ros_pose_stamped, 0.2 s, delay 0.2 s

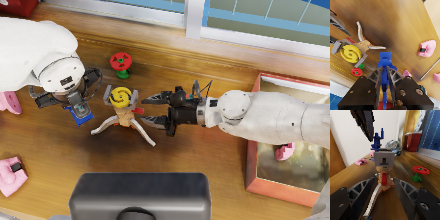R 414 43 105, 16 95 -26, 99 -17 -1, 49. L 388 207 207, 21 14 -97, -56 83 0, 10. Camera 0 -25 854, 49 2 -87, 2 -100 -1
right_pose: {position: {x: 0.4141, y: 0.0428, z: 0.1047}, orientation: {x: -0.608, y: -0.510, z: -0.462, w: 0.395}}
right_gripper: {position: 0.0493}
left_pose: {position: {x: 0.3876, y: 0.2068, z: 0.2075}, orientation: {x: -0.288, y: 0.949, z: 0.036, w: 0.122}}
left_gripper: {position: 0.0099}

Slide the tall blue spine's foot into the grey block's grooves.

right_pose: {position: {x: 0.4141, y: 0.0428, z: 0.1047}, orientation: {x: -0.609, y: -0.509, z: -0.462, w: 0.395}}
right_gripper: {position: 0.0498}
left_pose: {position: {x: 0.3763, y: 0.1913, z: 0.2172}, orientation: {x: -0.334, y: 0.934, z: 0.041, w: 0.123}}
left_gripper: {position: 0.0000}
